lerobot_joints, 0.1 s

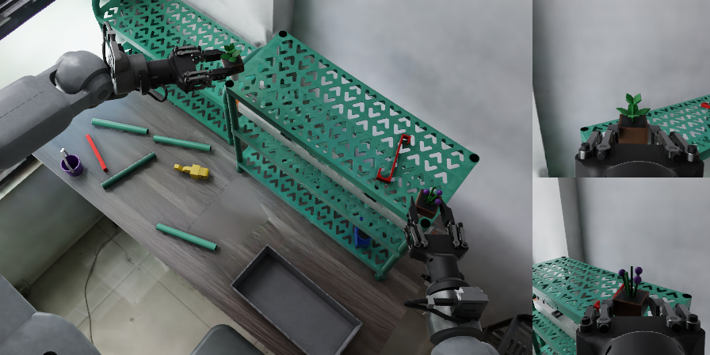R joints -2 31 -21 118 86 -32 19, 602 -57 507, 77 58 -26, 60 -80 1, 50. L joints 74 22 -29 -87 -101 -5 33, 611 405 534, 83 -52 -20, -54 -84 -2, 38. Camera 155 -40 1320, 34 27 -90, 62 -79 0
{"right_j1.pos": -2.0, "right_j2.pos": 30.8, "right_j3.pos": -20.7, "right_j4.pos": 117.9, "right_j5.pos": 86.4, "right_j6.pos": -32.4, "right_j7.pos": 18.8, "right_grip.pos": 56, "left_j1.pos": 74.0, "left_j2.pos": 21.5, "left_j3.pos": -29.1, "left_j4.pos": -87.3, "left_j5.pos": -101.1, "left_j6.pos": -4.9, "left_j7.pos": 32.8, "left_grip.pos": 42}

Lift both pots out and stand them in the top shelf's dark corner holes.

{"right_j1.pos": 3.1, "right_j2.pos": 31.9, "right_j3.pos": -26.0, "right_j4.pos": 112.8, "right_j5.pos": 85.9, "right_j6.pos": -30.6, "right_j7.pos": 15.8, "right_grip.pos": 7, "left_j1.pos": 84.5, "left_j2.pos": 24.6, "left_j3.pos": -36.6, "left_j4.pos": -82.1, "left_j5.pos": -104.2, "left_j6.pos": -6.1, "left_j7.pos": 34.1, "left_grip.pos": 0}
